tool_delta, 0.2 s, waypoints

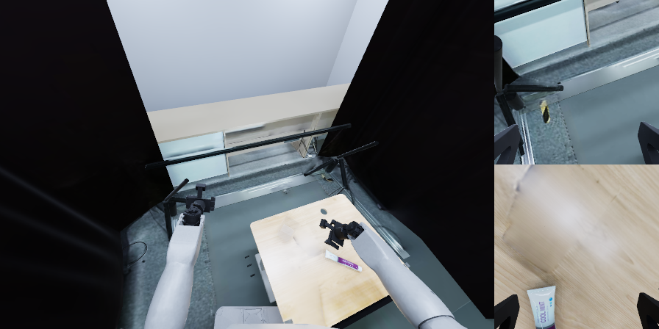R 469 917 320, -17 95 26, 51 -14 85, 89. L -221 730 438, -6 60 80, 99 13 -2, 89. Base. Camera 1082, 1 73 68, 100 -1 0

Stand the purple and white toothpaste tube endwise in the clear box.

R453492497510490494500 L500500500500500500499 B500500500
